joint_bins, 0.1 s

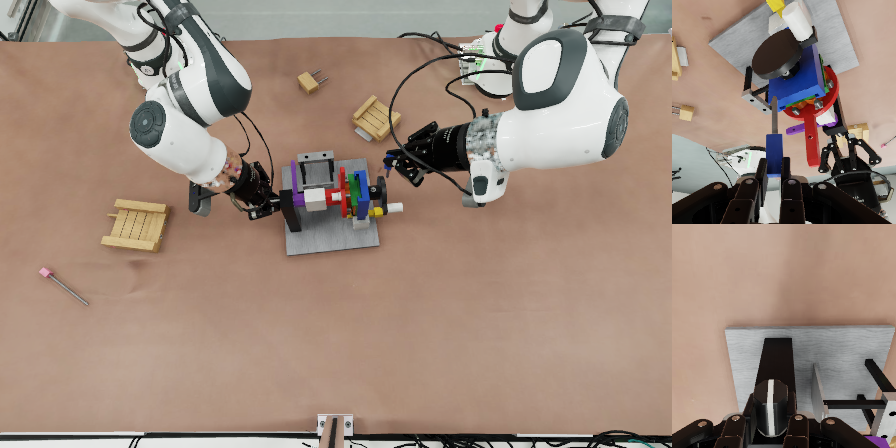R joints 28 17 5 -117 27 141 97, 494 -131 171, -4 34 -94, -99 -11 0, 27. L joints -14 10 -12 -110 -49 111 -67, 469 127 324, -29 -67 -69, 91 -42 3, 15. Camera 827 30 932, -34 -2 -94, 0 100 -2

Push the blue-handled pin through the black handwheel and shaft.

128 128 128 128 128 128 128 0 128 130 127 127 126 130 131 1
